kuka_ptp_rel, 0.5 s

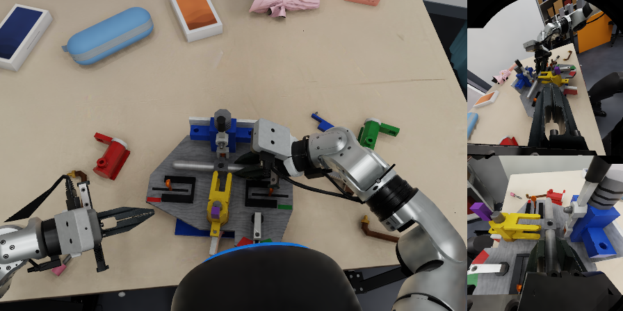R joints -52 -47 38 7 37 26 53, 321 -21 102, 16 85 -51, 98 -18 1, 16. L joints -88 91 -129 -1 -67 -67 -40, 230 124 175, 22 -96 -19, -91 -13 -38, 0. Camera 37 23 696, 46 -5 -89, -11 -99 0

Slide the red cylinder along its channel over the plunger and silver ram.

R: PTP_REL {A1 0.26, A2 -0.27, A3 -0.08, A4 -0.64, A5 0.44, A6 -0.17, A7 0.25}
R: GRIP(0.0)
